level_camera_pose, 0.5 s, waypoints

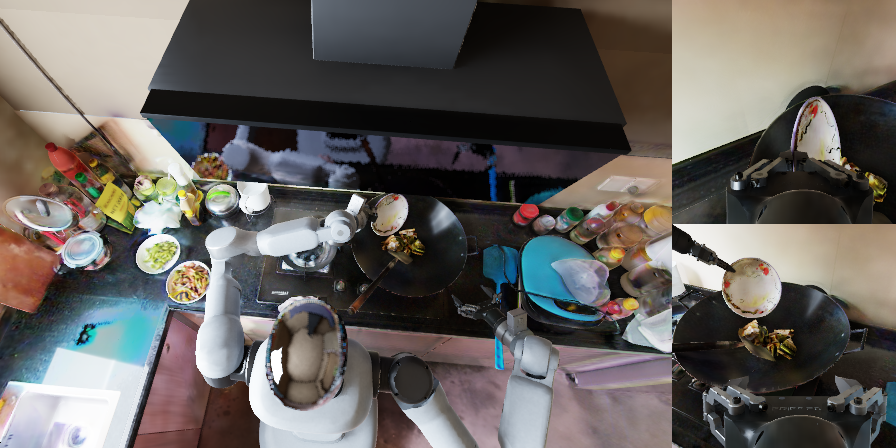R 442 1108 354, -26 58 77, 95 1 32, 102. L 168 1125 671, 47 64 61, 82 -7 -56, 4. Camera 1394, 2 88 47, 100 -2 0
R610777339474558577595501532102 L542781418547564561582493444004

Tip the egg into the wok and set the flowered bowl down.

L543777419547561564579504439000
